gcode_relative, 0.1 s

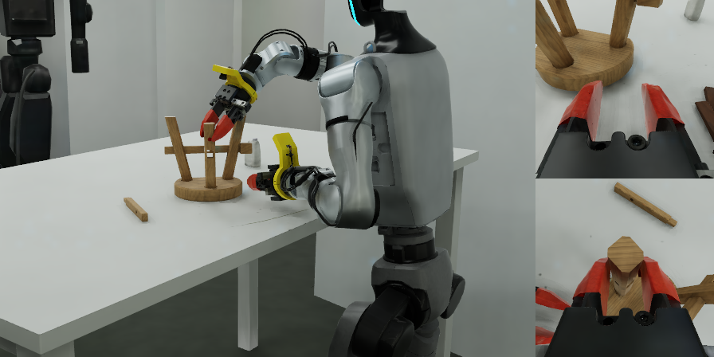R 311 99 131, 12 71 -69, 99 0 17, 23. L 242 39 40, 93 -33 -18, -34 -94 0, 32. Camera -548 1095 352, 57 -79 -23, -81 -59 1

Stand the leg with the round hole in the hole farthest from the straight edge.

T1 G91 G1 X0.5 Y-0.2 Z0.5 A0.0 B0.0 C0.0 S0.0
T2 G91 G1 X0.0 Y0.0 Z0.0 A0.0 B0.0 C0.0 S32.6
